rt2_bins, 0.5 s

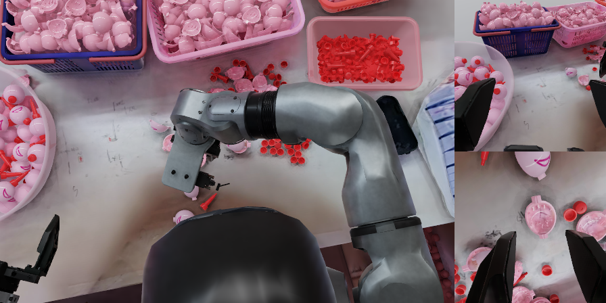R 232 43 48, -14 7 -99, 49 87 -1, 39. L 155 280 189, 89 -35 -28, -36 -93 2, 82. Camera 114 10 725, 16 -2 -99, -15 -99 0

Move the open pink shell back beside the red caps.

0 128 129 117 125 124 80 135 128 128 128 128 128 128 0
